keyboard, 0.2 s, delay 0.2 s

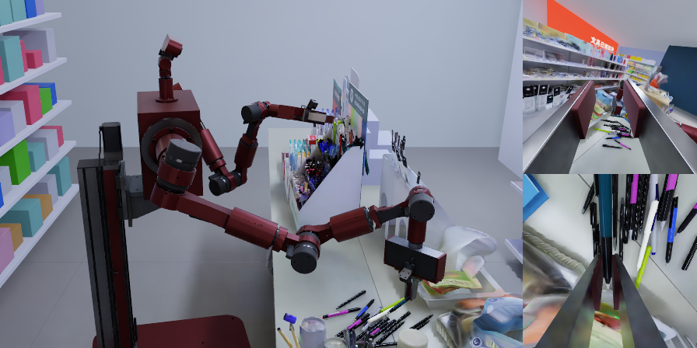R 410 852 1370, 0 100 -1, -71 1 71, 9. L 211 468 1799, 68 -7 -73, -71 -29 -64, 29. Base. Camera 958, 0 34 94, 100 0 0

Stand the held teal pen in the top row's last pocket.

R> d2 r2 w4 i1 q3 l1 x7 L> x1
